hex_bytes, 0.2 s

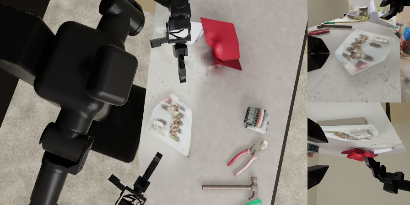R 21 1243 4, 53 15 84, 10 -99 11, 45. L 133 1266 350, 12 53 -84, -8 85 52, 0. Camera 1364, 0 98 19, 100 0 0

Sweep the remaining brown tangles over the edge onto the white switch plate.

done
